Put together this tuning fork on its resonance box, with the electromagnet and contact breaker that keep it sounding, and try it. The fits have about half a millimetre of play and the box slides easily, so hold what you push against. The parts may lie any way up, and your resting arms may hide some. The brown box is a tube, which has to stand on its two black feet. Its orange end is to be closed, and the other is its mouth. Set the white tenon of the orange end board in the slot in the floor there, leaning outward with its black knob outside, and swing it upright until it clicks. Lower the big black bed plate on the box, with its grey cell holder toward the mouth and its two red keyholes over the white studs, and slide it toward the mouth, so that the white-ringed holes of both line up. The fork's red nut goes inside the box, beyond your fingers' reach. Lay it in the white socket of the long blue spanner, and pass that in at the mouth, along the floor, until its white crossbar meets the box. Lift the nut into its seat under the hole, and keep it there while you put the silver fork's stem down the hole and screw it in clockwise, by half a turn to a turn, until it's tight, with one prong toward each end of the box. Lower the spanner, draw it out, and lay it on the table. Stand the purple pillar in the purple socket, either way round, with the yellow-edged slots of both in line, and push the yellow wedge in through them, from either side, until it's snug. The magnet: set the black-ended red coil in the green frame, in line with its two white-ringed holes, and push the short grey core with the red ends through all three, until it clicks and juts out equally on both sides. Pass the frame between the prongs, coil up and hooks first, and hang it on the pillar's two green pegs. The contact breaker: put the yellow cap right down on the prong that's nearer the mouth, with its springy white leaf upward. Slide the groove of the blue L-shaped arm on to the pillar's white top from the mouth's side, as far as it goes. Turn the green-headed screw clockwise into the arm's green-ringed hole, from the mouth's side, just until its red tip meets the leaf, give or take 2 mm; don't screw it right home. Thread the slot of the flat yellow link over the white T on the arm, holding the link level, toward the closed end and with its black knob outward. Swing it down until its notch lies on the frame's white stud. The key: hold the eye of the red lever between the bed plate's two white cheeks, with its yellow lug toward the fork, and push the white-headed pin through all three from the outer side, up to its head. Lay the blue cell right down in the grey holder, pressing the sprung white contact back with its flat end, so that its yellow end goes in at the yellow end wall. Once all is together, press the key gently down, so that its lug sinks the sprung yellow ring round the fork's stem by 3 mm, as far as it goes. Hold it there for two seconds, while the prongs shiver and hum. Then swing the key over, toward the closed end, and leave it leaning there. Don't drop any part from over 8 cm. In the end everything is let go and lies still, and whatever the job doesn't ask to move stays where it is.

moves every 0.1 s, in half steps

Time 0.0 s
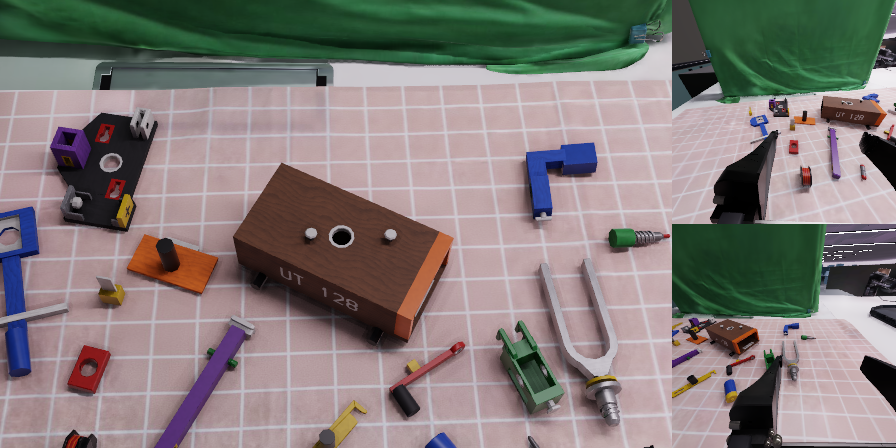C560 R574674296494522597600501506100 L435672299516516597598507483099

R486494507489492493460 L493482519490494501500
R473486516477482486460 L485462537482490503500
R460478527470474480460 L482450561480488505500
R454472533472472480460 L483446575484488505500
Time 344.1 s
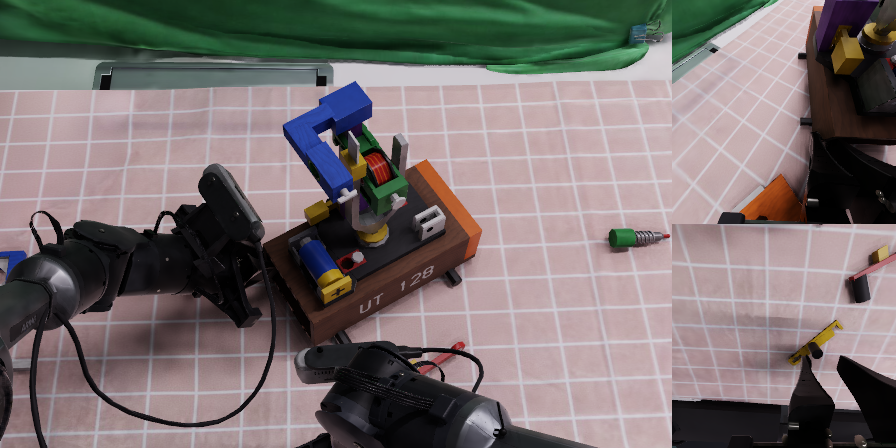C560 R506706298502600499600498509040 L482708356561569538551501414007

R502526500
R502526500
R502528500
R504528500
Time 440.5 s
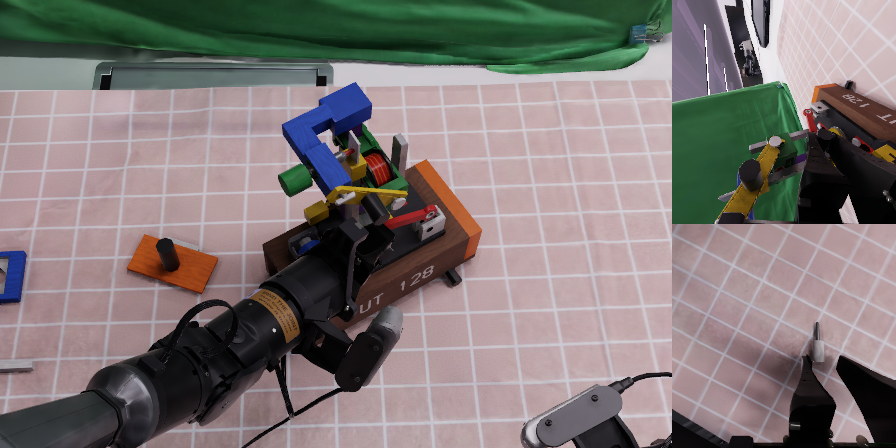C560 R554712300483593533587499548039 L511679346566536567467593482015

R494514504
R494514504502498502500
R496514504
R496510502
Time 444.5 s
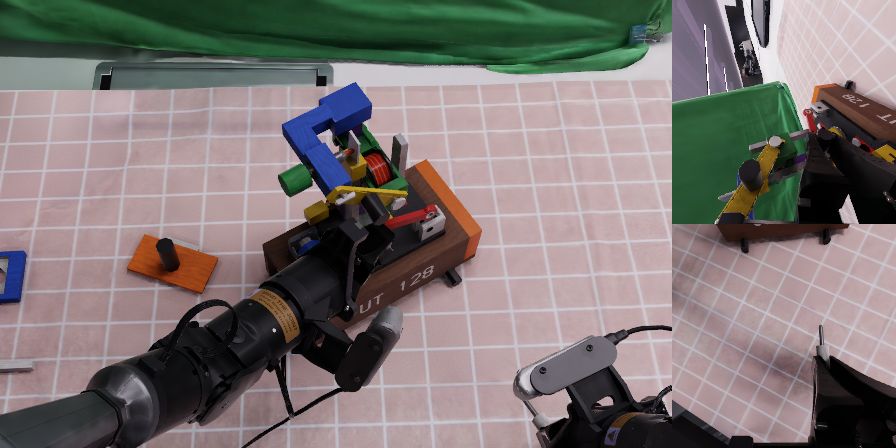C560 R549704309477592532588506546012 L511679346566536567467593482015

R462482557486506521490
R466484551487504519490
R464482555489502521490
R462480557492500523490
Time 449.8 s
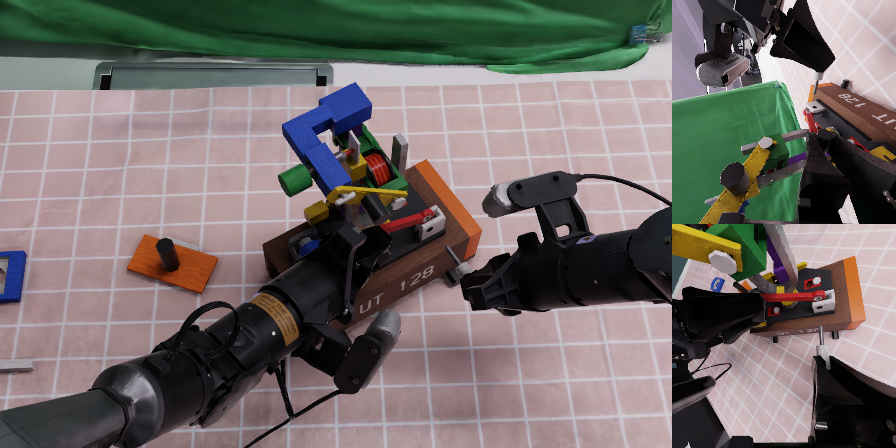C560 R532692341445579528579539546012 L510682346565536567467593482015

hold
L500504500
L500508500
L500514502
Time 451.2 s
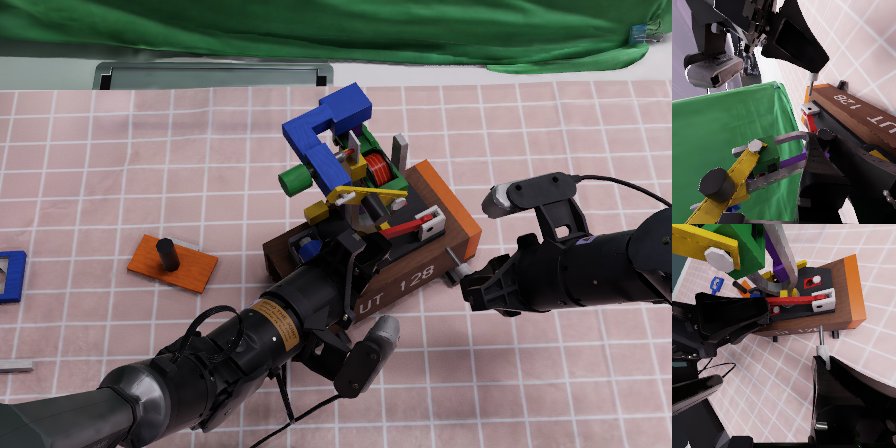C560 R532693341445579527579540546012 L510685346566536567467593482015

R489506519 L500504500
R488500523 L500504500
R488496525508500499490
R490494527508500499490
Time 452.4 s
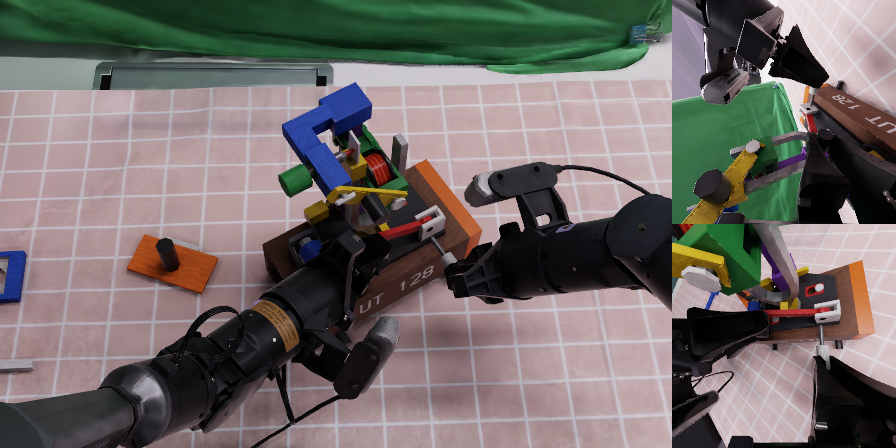C560 R529694345445579527579540546012 L510685346565536567467593482015

R500496504
hold
hold
hold
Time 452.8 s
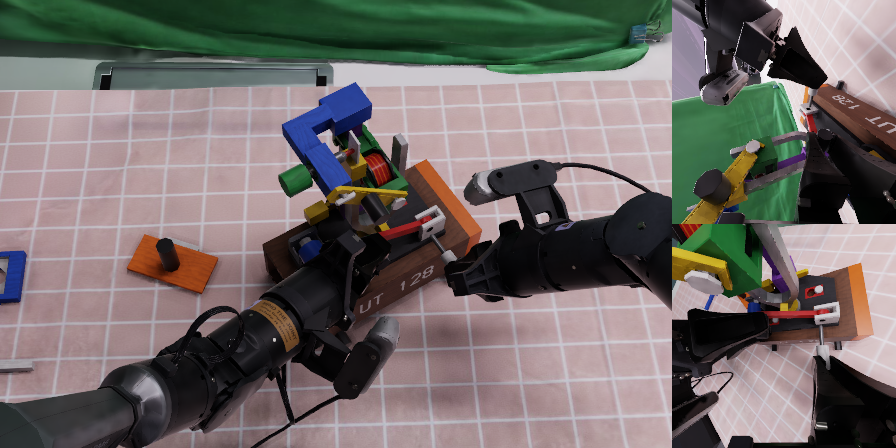C560 R529694345445579528579539547012 L510685346565536567467593482015

R502500504502500500505
R504500506
R502498506
R496500504
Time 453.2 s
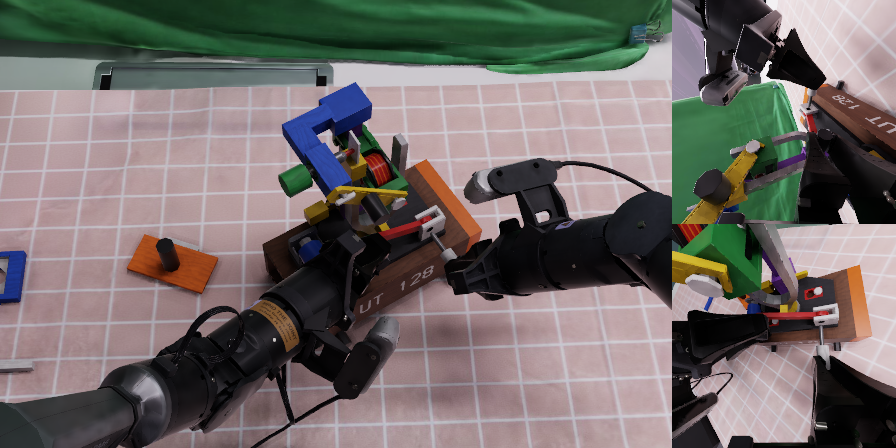C560 R529694346445579528579539547012 L510685346565536567467593482015

R494500506
R496500506
R495500508
R494502506
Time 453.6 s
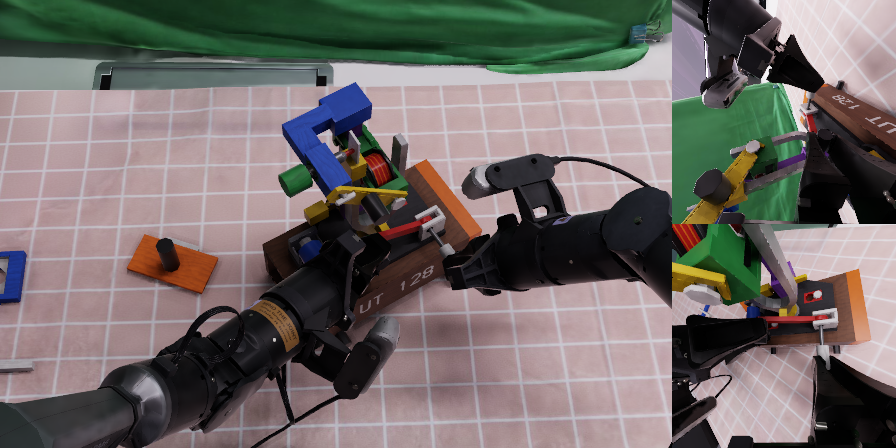C560 R528694347445579528579539547012 L510685346565536567467593482015

R496502504
hold
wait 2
R500498502
hold
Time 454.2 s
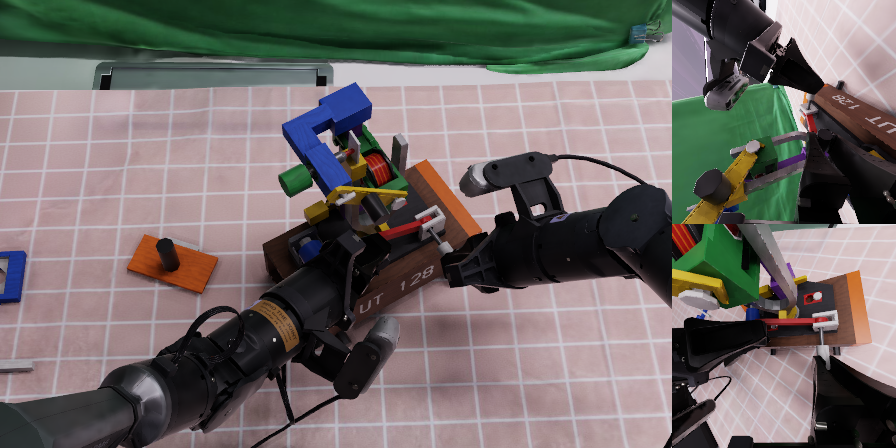C560 R528694348445579528579538547012 L510685346565536567467593482015

R500498502
R498498504
R496498504
R496498504
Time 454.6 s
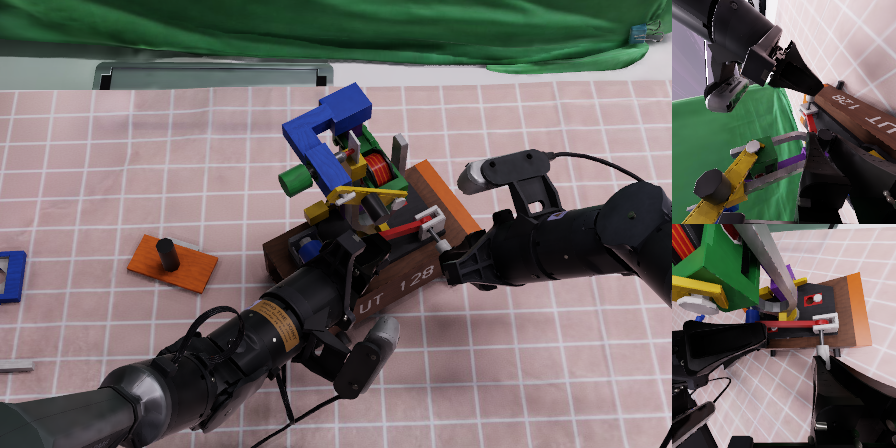C560 R527694349445579529579538547012 L510685346565536567467593482015

R496498504
R496498504
hold
hold
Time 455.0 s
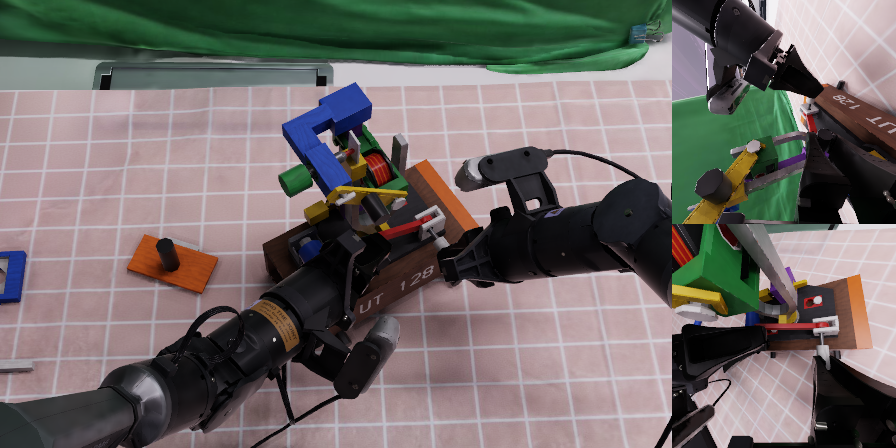C560 R527694349445579529580538547012 L510685346566536567467593482015

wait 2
R498498502
R496498506
R495498510
R495498512
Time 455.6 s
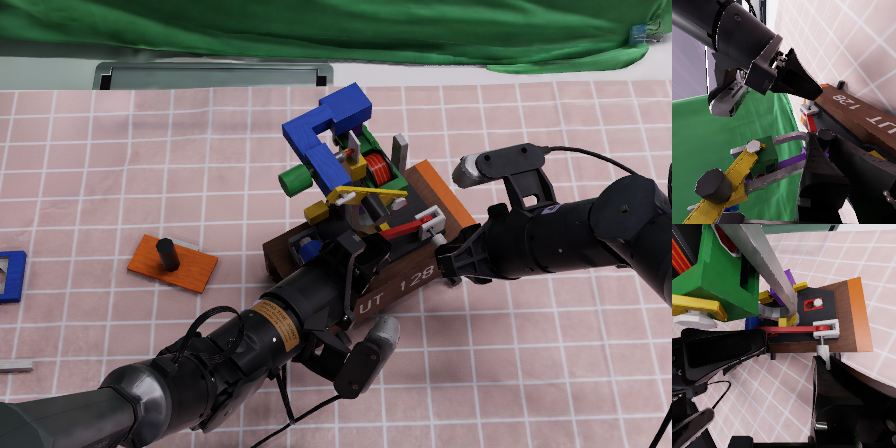C560 R526694350445579528580538547012 L510685346566536567467593482015

R495498510
R495498510
R495498508
R495498508
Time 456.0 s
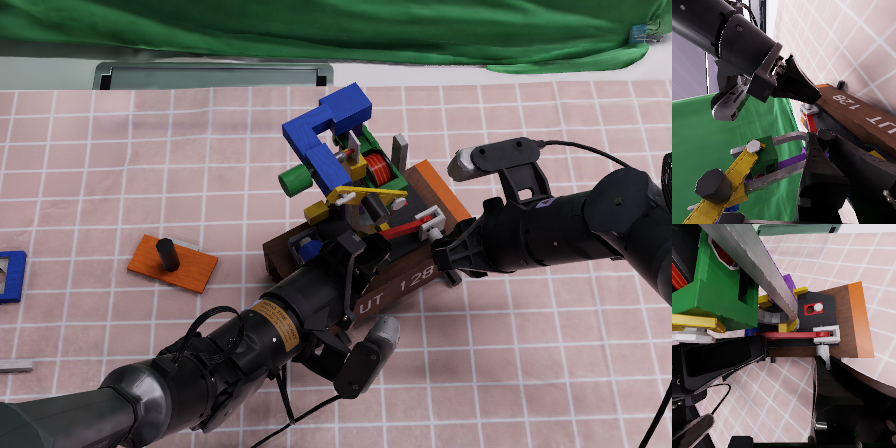C560 R525694352445579528579539547012 L510685346566536567467593482015

R494498506
R496498506
R496498504
hold
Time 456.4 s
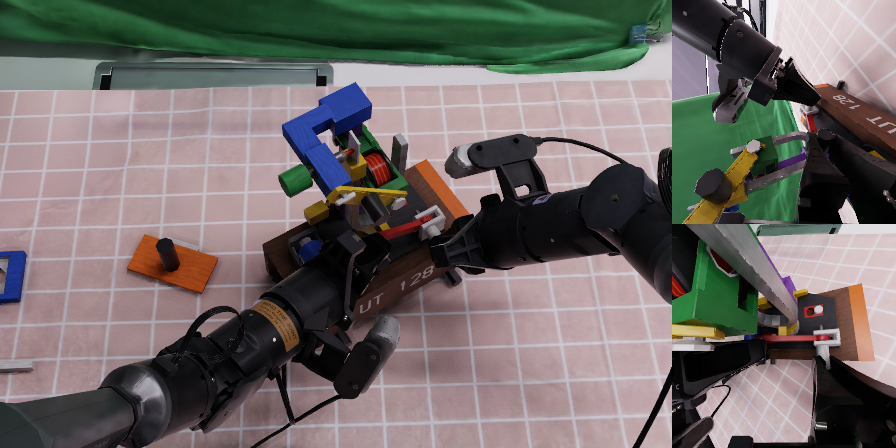C560 R525694353445579528579539547012 L510685346566536567467593482015

hold
hold
R498500502500500502514 L500500500500500500509
R498500502500500502512
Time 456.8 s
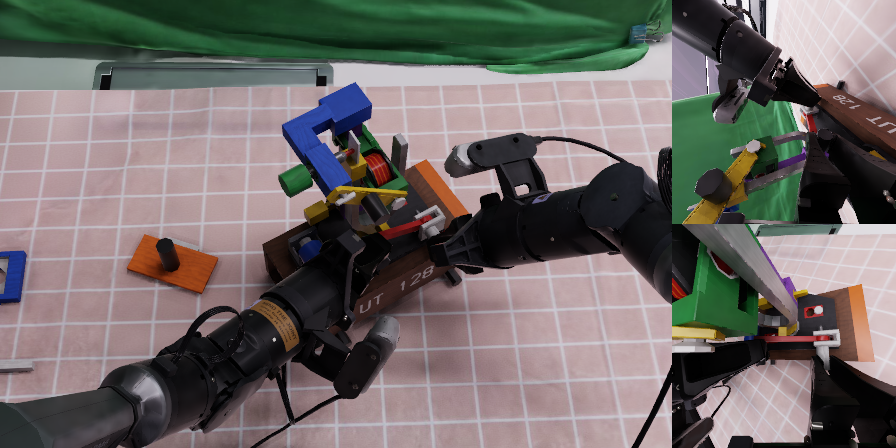C560 R525694353445579528579539547020 L510685346566536567467593482015

R498500500500500502506
hold
R508496493
R515488491
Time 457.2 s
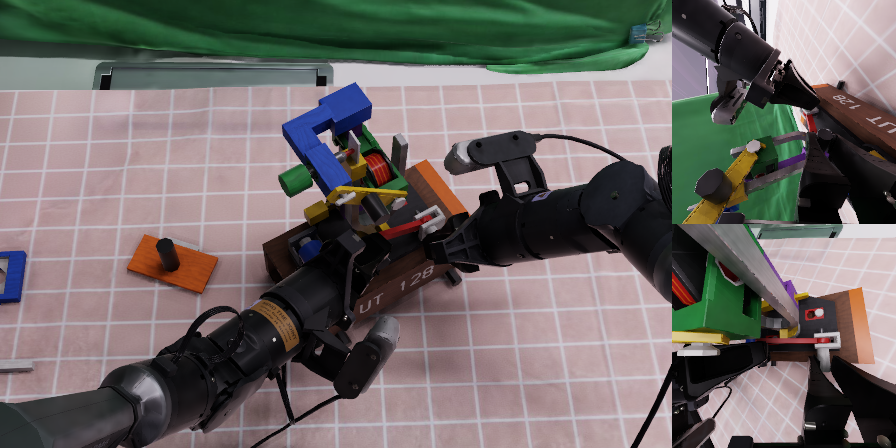C560 R525693353445578529579539547023 L510685346566536567467593482015

R513488491
R517484489
R519482487
R519480487
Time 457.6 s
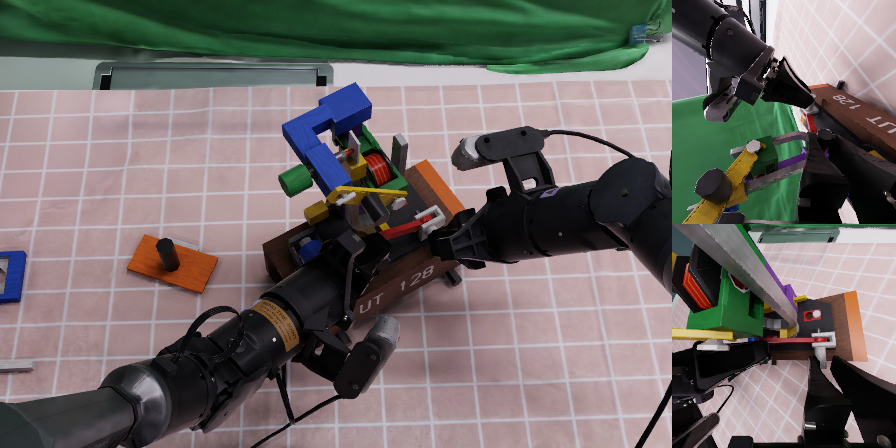C560 R526691353444578529579539547023 L510685346566536567467593482015

R517488487
R517490487
R517490485
R519488485
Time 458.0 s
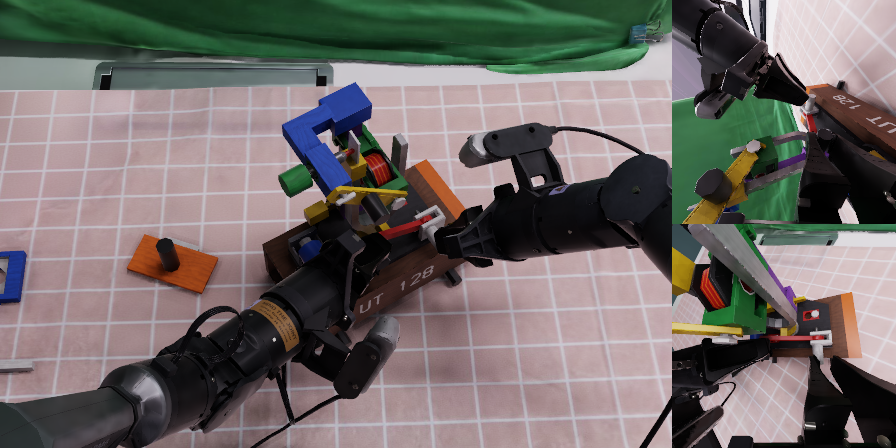C560 R527689353444577529579539548023 L510685346566536567467593482015

R519488485
R517492487
R513498487
R511500489
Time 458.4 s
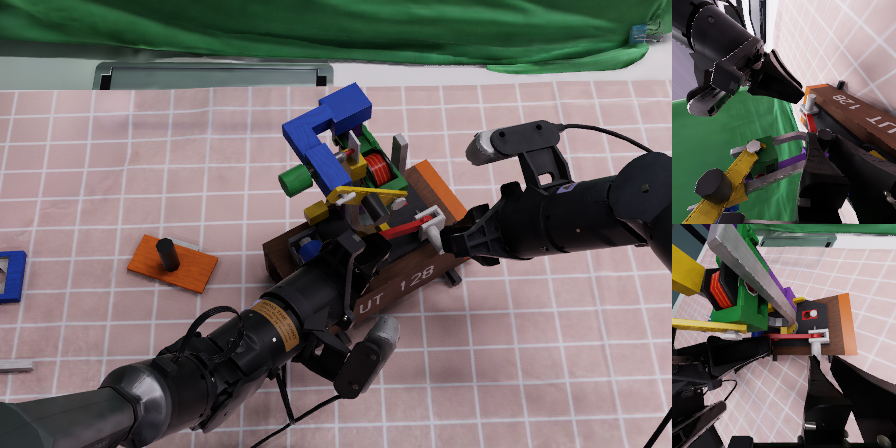C560 R528688352444577529579539548023 L510685346566536567467593482015

R509500489
R509500489
R509500489
R507500491
R506500496
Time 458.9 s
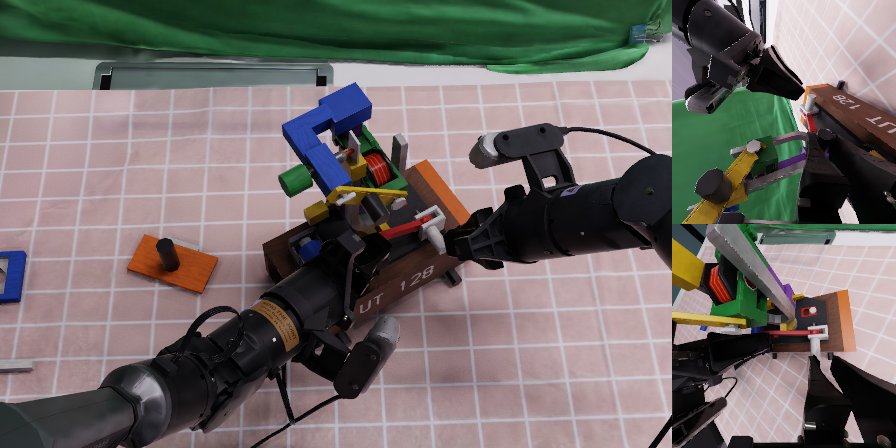C560 R529688351444578529579539547023 L510685346566536567467593482015

hold
hold
hold
hold
R500500500500500498521 L500500500500500500514
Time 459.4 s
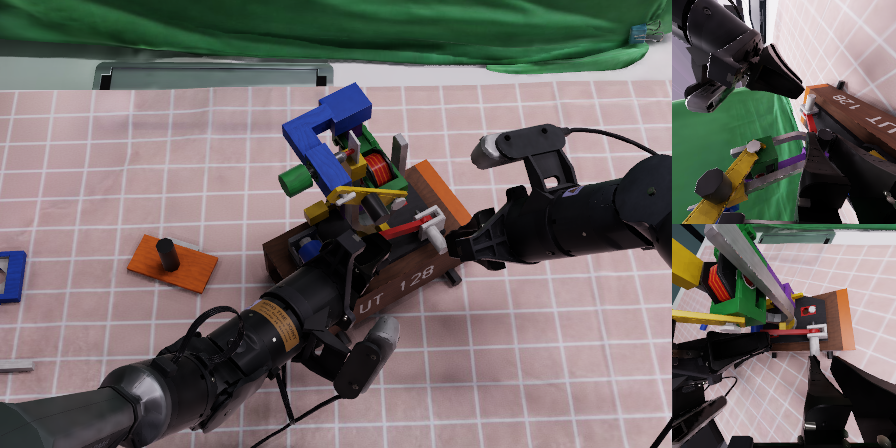C560 R530688351445578529579539547028 L510685346566536567467593482018

R500500500500500498521 L500500500500500500511
R498500500500500498510 L500500500500500500505
hold
R496498500
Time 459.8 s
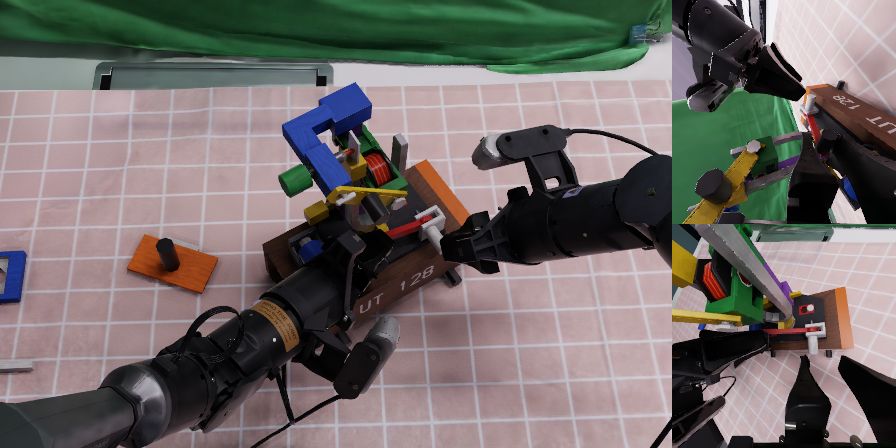C560 R530688351445579528580539546043 L510685346566536567467593483026

hold
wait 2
L491494489
L482490479
L470480468
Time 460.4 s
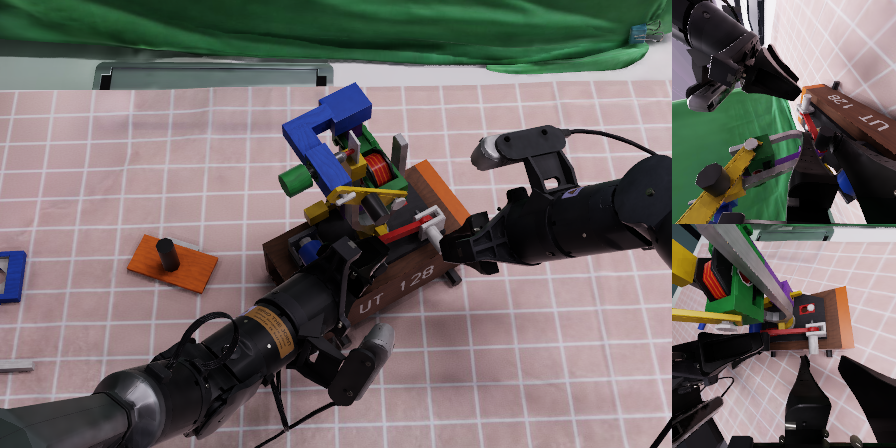C560 R530688351446579528580538546043 L509685344565537566467592482026

L461468465500498498500
L446458474489488491500
L433452483481478485500
L447464492481480487500
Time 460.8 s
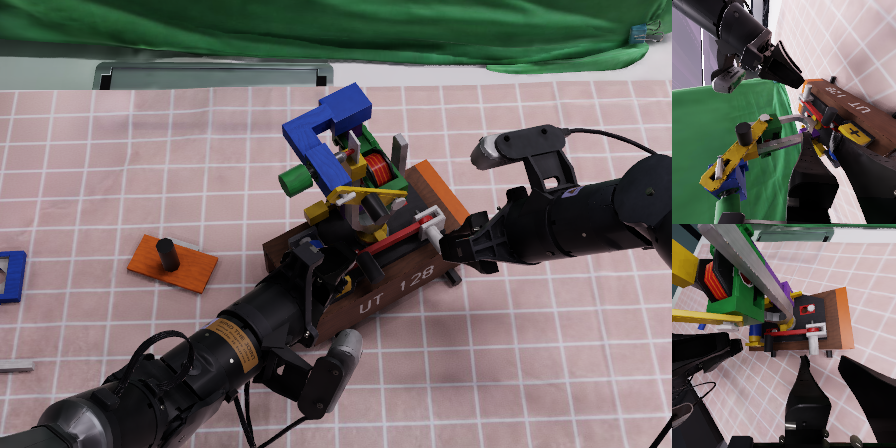C560 R530688351446579528580538546043 L500679340563537568471593476026

L445468494479478486500
L442470496475472482500
L434470497470468476500
L432472497468466474500
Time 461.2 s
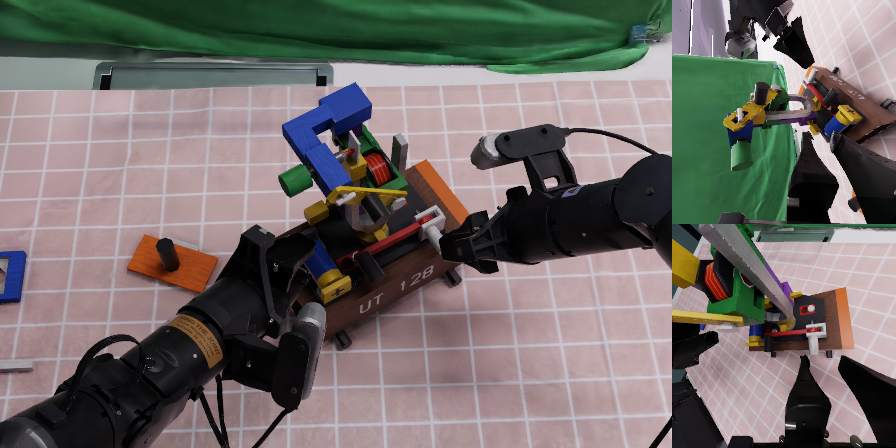C560 R530688351446579528580538547043 L491674339556541572484591461026

R498470498508498499500 L439478494470468476500
R496440496514496499500 L447482494474472480500
R494418496518494499500 L453484493479474482500
R486414495522492498500 L455486493479474482500
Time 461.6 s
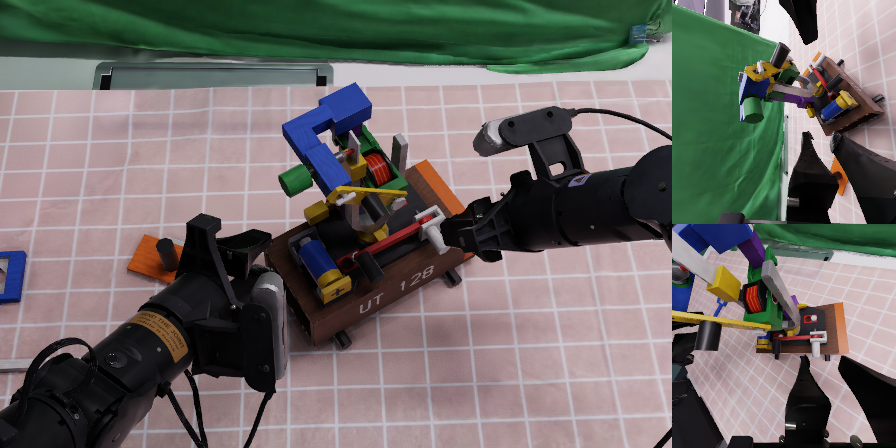C560 R529678351445577534579534551043 L483671339549545574500585448026

R477418492524490496500 L455486493479474482500
R473426490524490496500 L457486493481476481500
R469426490528490496500 L457486493481476481500
R467424490530490498500 L457484491481474481500
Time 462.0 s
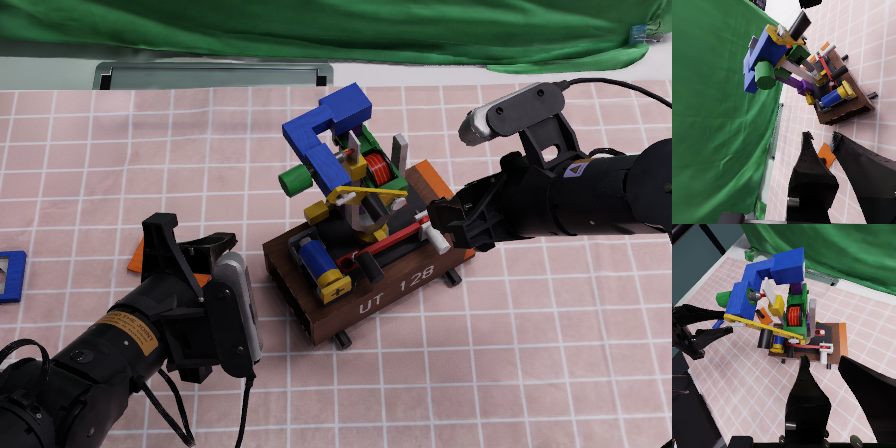C560 R524665348444572540575525561043 L476670337543550575515578439026

R469430494530492500500 L461484491483476483500
R466430495532492500500 L463482491483474481500
R462428495534492500500 L463480491485472481500
R464434495532492500500 L465478493487474483500
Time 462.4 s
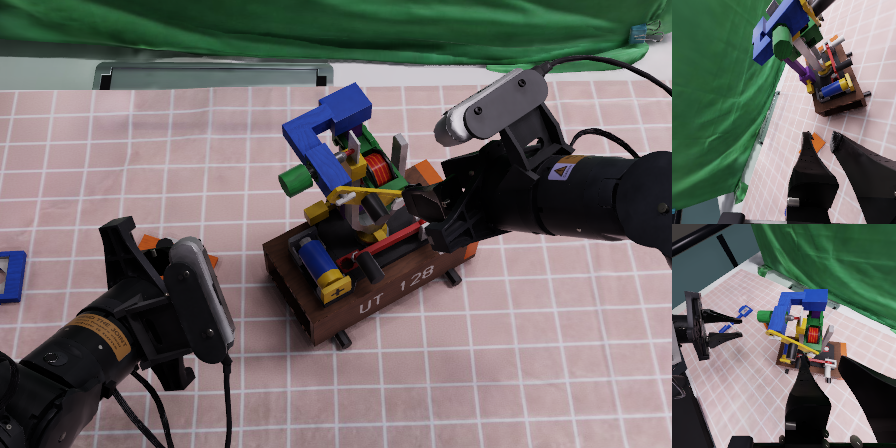C560 R517653346441565548571514568043 L469669335538555575530569434026

R463432493532492502500 L463478493487474483500
R461430491534492504500 L461478491485472481500
R461434491532492504500 L465480491487474481500
R459434489534494505500 L465480489486474479500
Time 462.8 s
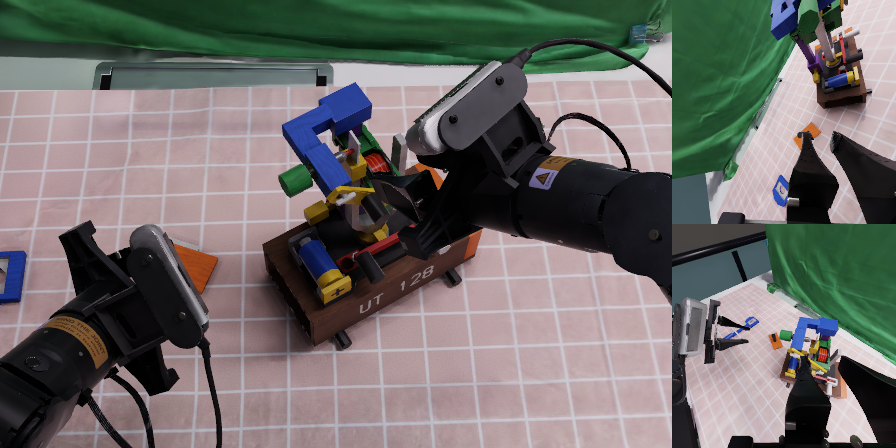C560 R510643343437555554567504574043 L463667334531558575544561434026

R455432487535494507500 L465482487484474479500
R457436489533494508500 L467482486487476481500
R453442485531496510500 L469482484487474481500
R449442484531496512500 L469482482487472481500
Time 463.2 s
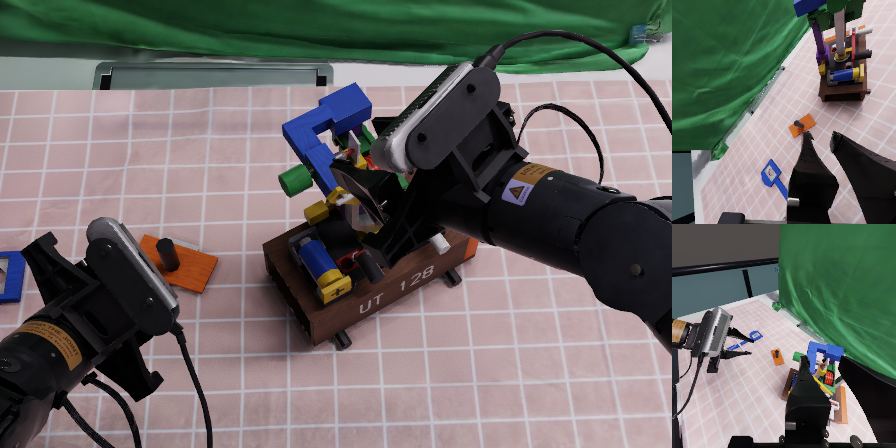C560 R502632340432542560564494577043 L458666331527562574559550436026

R449444484529498514500 L469482484487474481500
R441458484527500516500 L467482482487474481500
R431470485524502520500 L466484480487474481500
R431480487522504520500 L470484480487474481500
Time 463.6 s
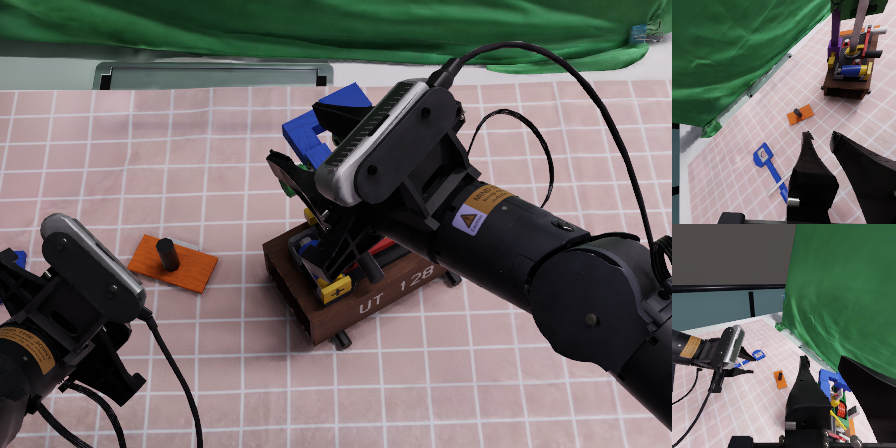C560 R491623336427525564563488577043 L452665328521567572571540442026

R430512499511508519500 L472486480487474481500
R429544511503512516500 L472486478489474481500
R431564515499514514500 L472486478489474481500
R439578518495516510500 L474486476489474481500
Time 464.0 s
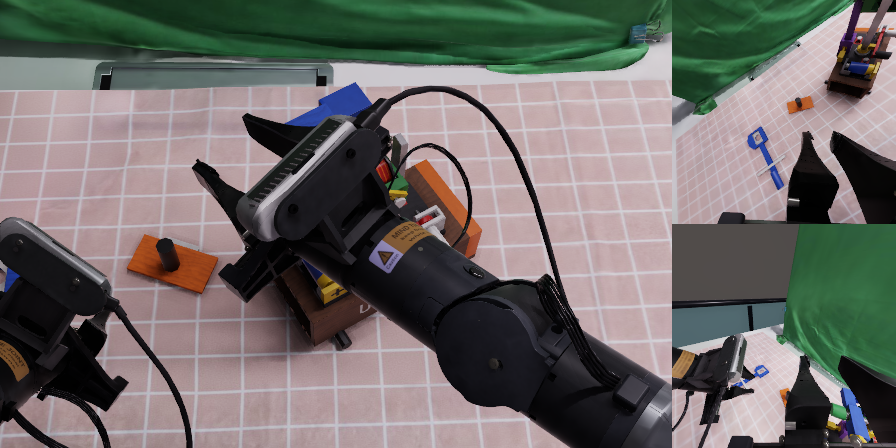C560 R479626335428514567567490574043 L447665324517570569582529450026

R449586522493516509500 L476488474489472481500
R456592523490516507500 L476488474489472481500
R464598523488516505500 L476490472489472481500
R468600522488516501500 L474490472489474483500
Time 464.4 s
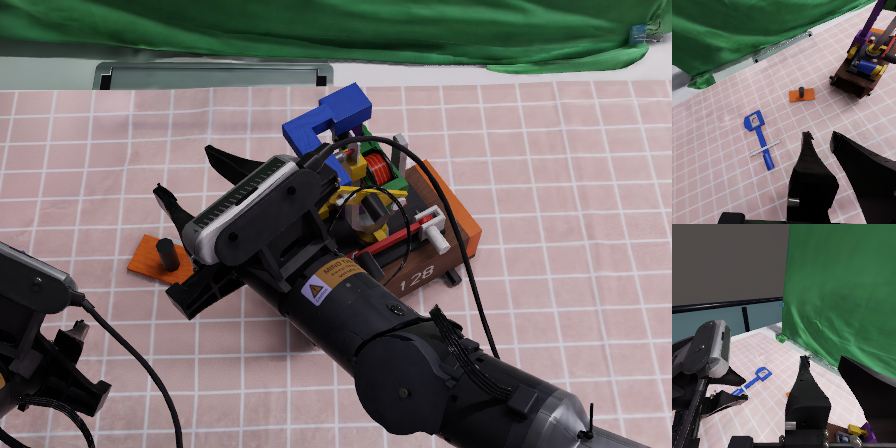C560 R471638337432514572572496569043 L442665320512574566590519462026

R472602522488518501500 L478490472489474483500
R478604522488518501500 L480492469489472483500
R482604521490518499500 L482494469491472481500
R484602521490516499500 L480496467491472481500
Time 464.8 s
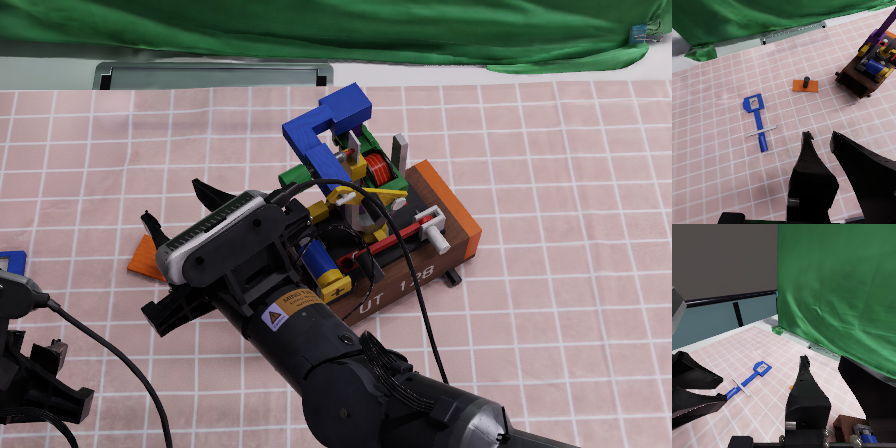C560 R466653340438519576577500564043 L439665315509578562596509475026

R487604521492516499500 L486496479495482486500
R489604519492518499500 L497496486497490492500
R491600519492518499500 L502496494
R493598519494518496500 L502496496
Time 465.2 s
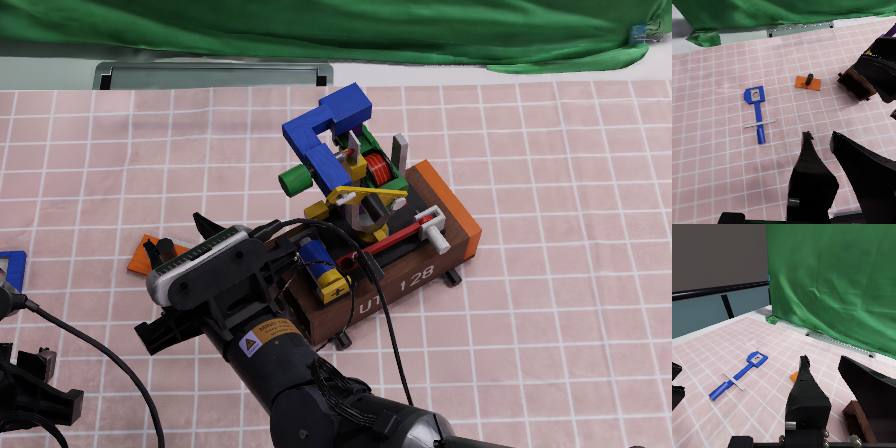C560 R464669342444523579582501558043 L437665313508579561598504481026

R495594520494516496500 L502496498
R497594520496518498500 L502496498
R497594520496518498500
R497592520498516498500
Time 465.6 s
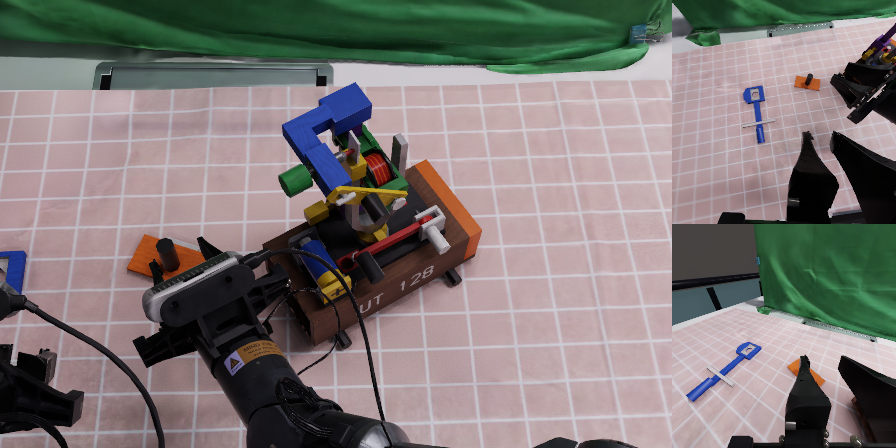C560 R462683344450527583586501551043 L437665312509579561598503482026

R499584520498514498500
R501566518498512498500
R497552516500512500500
R495542516502510500500
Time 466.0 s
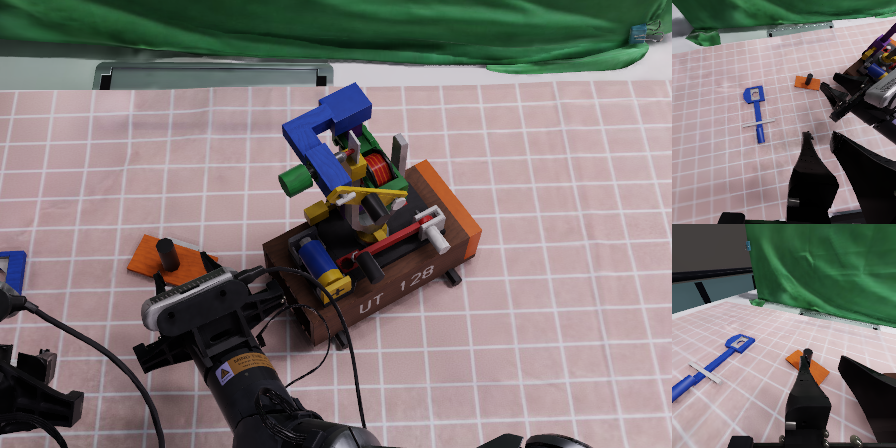C560 R461693346455528585588501547043 L437665312509579561598504482026

R495538514504508500500
R497536512504508498500
R499530510504508498500
R501526510502506498500
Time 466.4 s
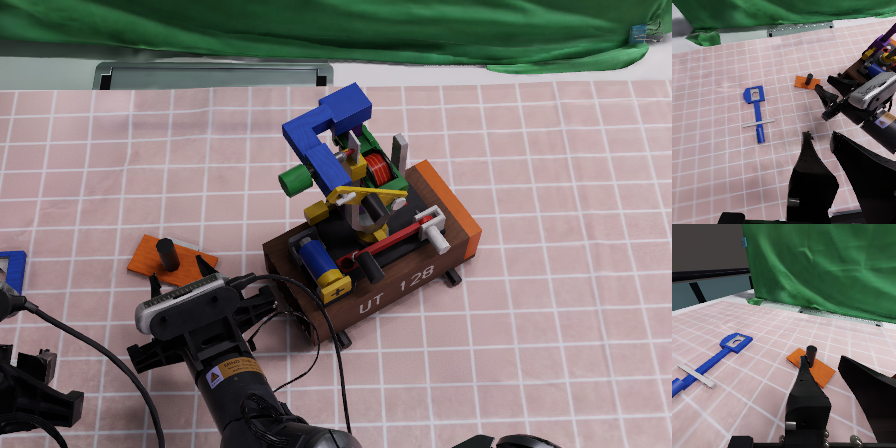C560 R459698348457527586589501545043 L437665312509579561598504482026

R501526510502506498500
R501526510502506498500
R503528510504506498500
R505522508504504498500
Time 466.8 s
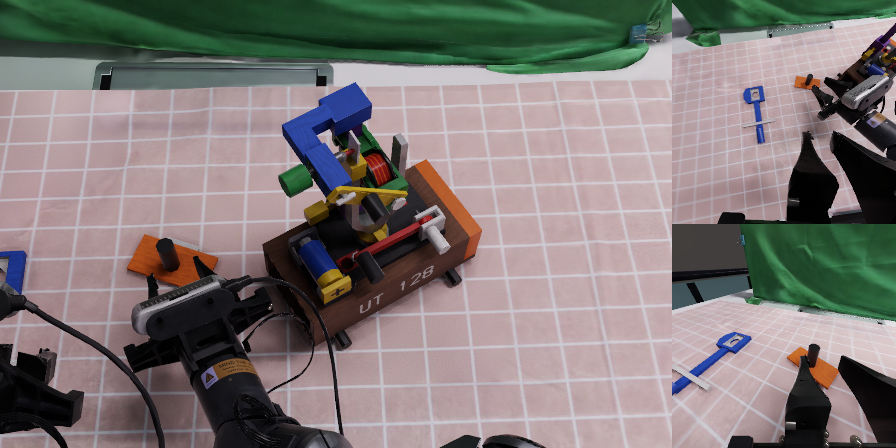C560 R458700349458527587590501544043 L437665312509578561598504482026

R506516506
R506510504
R506508504
R506508504
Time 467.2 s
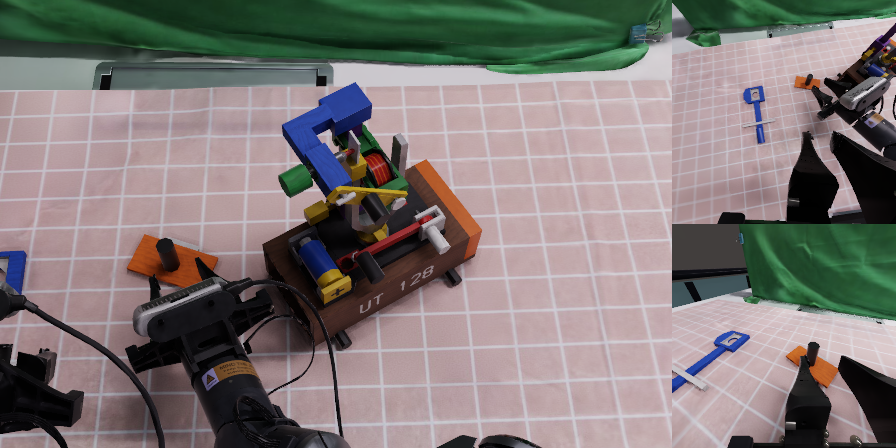C560 R459701349458526587590500543043 L437665312509578561598504482026

R504508504
R502506502
hold
hold
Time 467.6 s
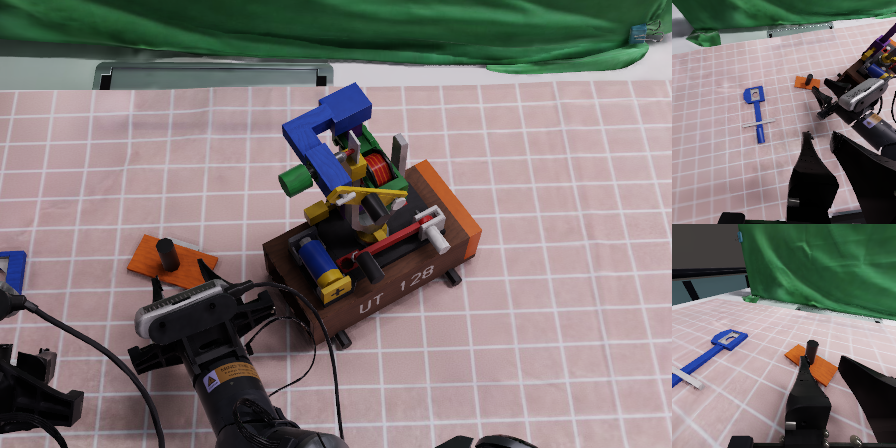C560 R459702349459526587590500543043 L437665312509578561598504482026

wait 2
R497504510
R492506523
R488510529
R488514533498500496500
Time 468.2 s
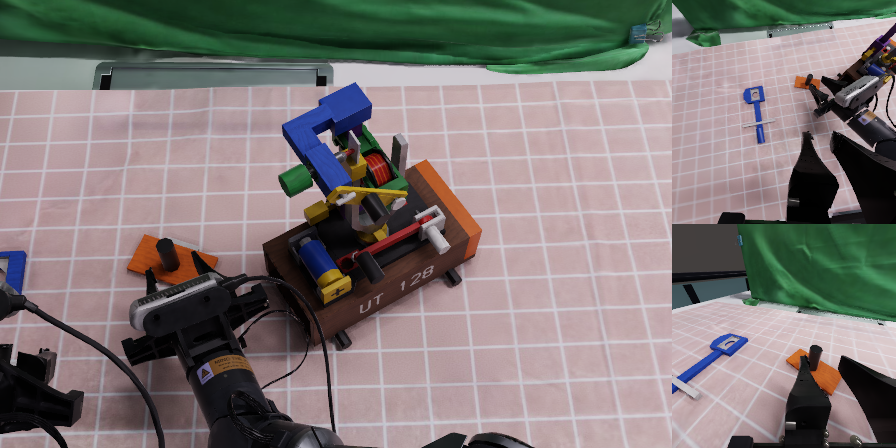C560 R457702352459524588591500542043 L437665312509578561598504482026

R494514523
R493512519496500496500
R495514516
R495514518
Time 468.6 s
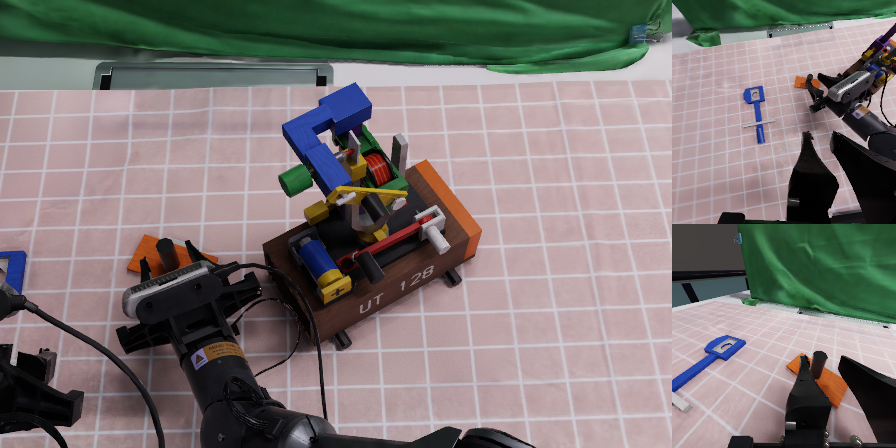C560 R455703355459524588590500543043 L437665312509578561598504482026

R495514520
R497514516
R497512516
R497512516
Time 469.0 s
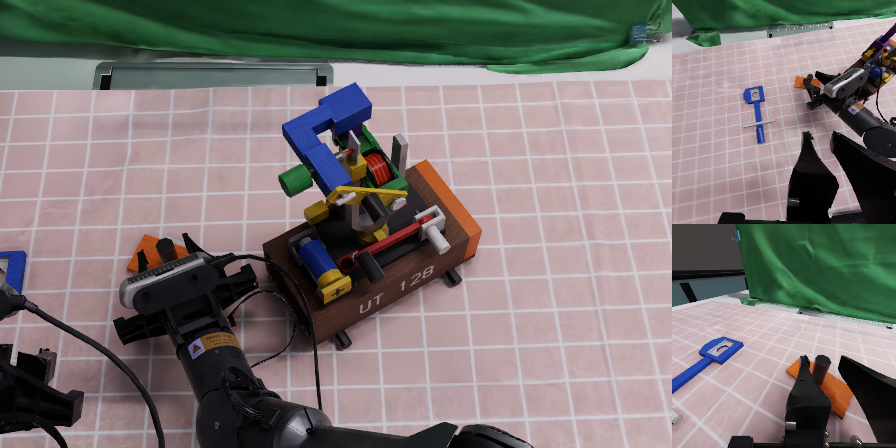C560 R454703358459524588591499542043 L437665312509578561598504482026

R497512514
R499512510
R500512506
R502510504
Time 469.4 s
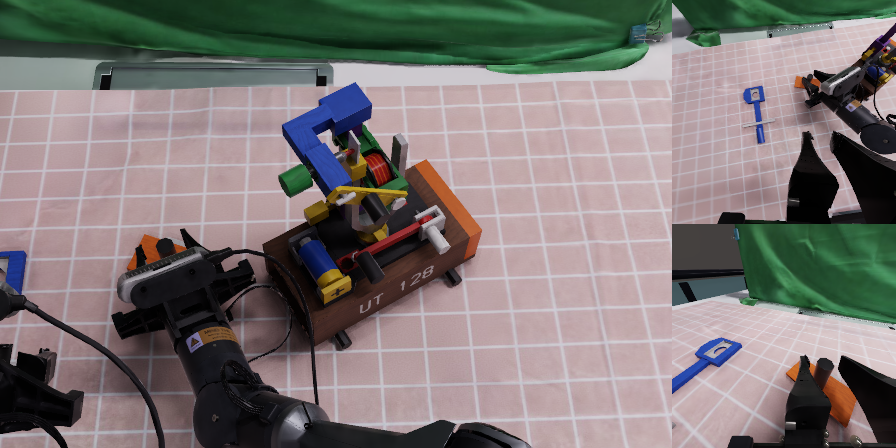C560 R453704359459524588591499542043 L437665312509578561598504482026

R502508502
R502508502
R502508502
R502506502
